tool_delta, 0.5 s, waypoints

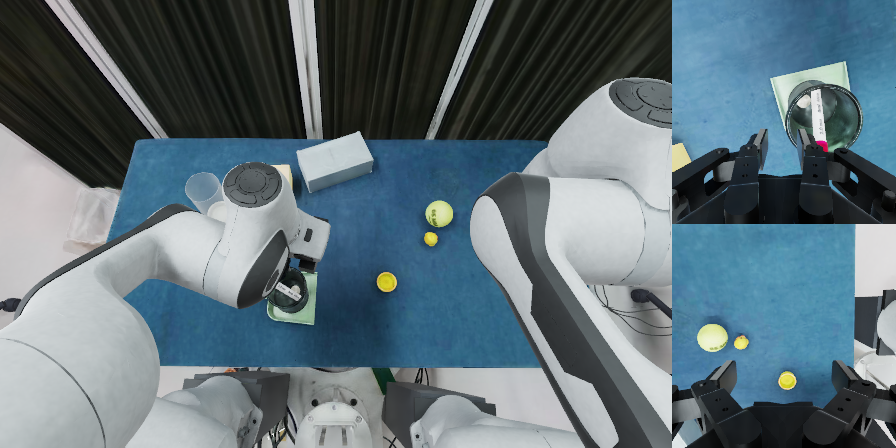R 269 562 190, 2 100 -4, -7 -4 -100, 85. L -102 703 203, -1 100 0, -26 0 -97, 28. Camera 856, 0 93 37, 100 0 0

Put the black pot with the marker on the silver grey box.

L502506500499501500499
